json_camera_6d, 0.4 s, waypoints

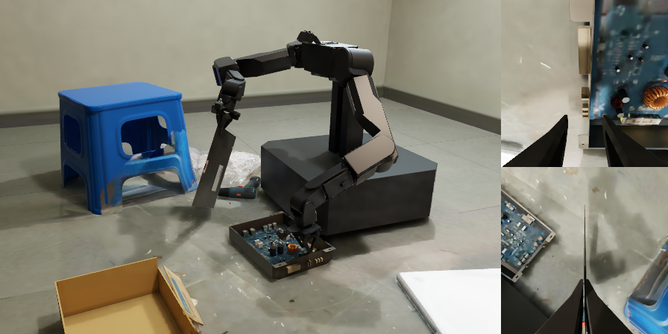R -117 -136 1792, -28 96 4, -92 -27 27, 2. L 191 273 1582, 14 90 40, -48 -30 82, 36. Camera 897, 0 -94 -34
{"right": {"position": [-0.117, -0.136, 1.792], "rotation": [-0.267, -0.040, -0.963, -0.924, -0.275, 0.268], "gripper": 0.002}, "left": {"position": [0.191, 0.273, 1.582], "rotation": [-0.864, 0.308, -0.398, -0.484, -0.296, 0.823], "gripper": 0.036}}

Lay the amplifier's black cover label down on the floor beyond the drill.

{"right": {"position": [-0.163, -0.099, 1.838], "rotation": [0.055, 0.132, -0.990, -0.881, -0.460, -0.111], "gripper": 0.001}, "left": {"position": [0.192, 0.273, 1.582], "rotation": [-0.866, 0.306, -0.396, -0.482, -0.295, 0.825], "gripper": 0.038}}
